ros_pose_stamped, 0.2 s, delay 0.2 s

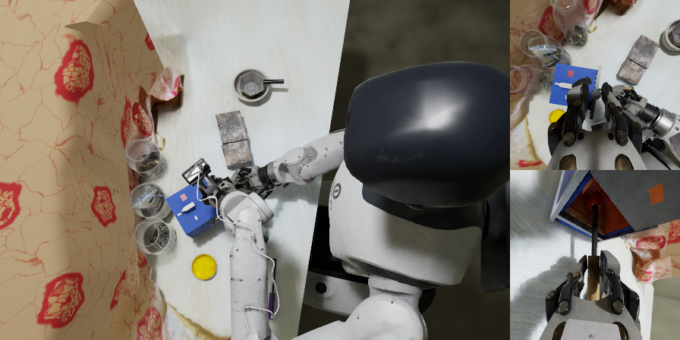R 397 -64 66, 82 31 -48, 57 -42 71, 23. L 447 -16 230, 57 -41 -71, -58 -82 0, 18. Camera 269 191 1206, 6 -27 -96, -98 -20 0
right_pose: {position: {x: 0.3970, y: -0.0636, z: 0.0658}, orientation: {x: 0.686, y: 0.520, z: 0.487, w: 0.145}}
right_gripper: {position: 0.0227}
left_pose: {position: {x: 0.4475, y: -0.0164, z: 0.2300}, orientation: {x: 0.881, y: -0.280, z: 0.362, w: 0.116}}
left_gripper: {position: 0.0182}

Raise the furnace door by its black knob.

right_pose: {position: {x: 0.3984, y: -0.0617, z: 0.0663}, orientation: {x: 0.685, y: 0.520, z: 0.489, w: 0.146}}
right_gripper: {position: 0.0000}
left_pose: {position: {x: 0.4475, y: -0.0165, z: 0.2301}, orientation: {x: 0.881, y: -0.280, z: 0.362, w: 0.116}}
left_gripper: {position: 0.0000}
